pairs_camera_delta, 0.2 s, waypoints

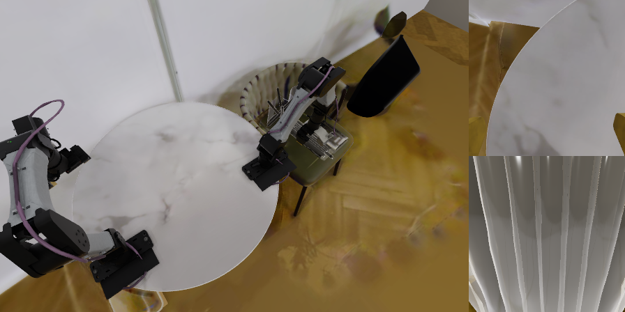R 364 -93 1206, -3 54 84, -74 55 -38, 87. L -529 49 771, -25 30 92, 65 -65 40, 94. Camera 877, 0 -51 -86

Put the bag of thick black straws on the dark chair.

R: position x=+4 y=+40 z=+77 rotation rx=+1.9 ry=+1.0 rz=-1.2 grip=-11 | L: position x=+0 y=+0 z=+0
